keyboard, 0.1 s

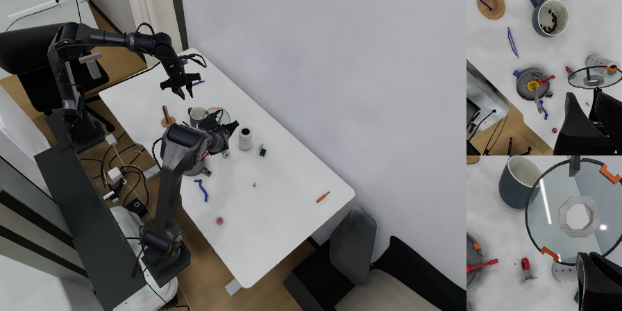R -34 920 723, 7 64 77, 79 -50 35, 5. L -168 794 788, 22 97 3, 97 -22 11, 25. Camera 1095, 0 84 55, 100 0 0

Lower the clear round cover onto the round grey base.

R> a16 r7 w1 k2 e3 j2 x5
